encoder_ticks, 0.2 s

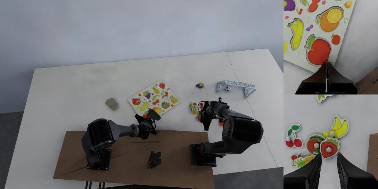R joints -13 86 -26 -2 25 88, 200 -336 51, 15 -8 -98, -97 17 -16, 26. L joints -64 105 -46 53 31 -71, 199 8 19, 47 -9 -88, -65 -71 -27, 0. Camera -98 40 976, 46 -1 -89, -3 -100 -1
1903,3023,1758,2031,2330,3052,26,1325,3241,1529,2654,2402,1244,0

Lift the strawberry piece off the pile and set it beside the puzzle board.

1905,3033,1762,2026,2312,3023,26,1328,3251,1544,2649,2394,1241,0
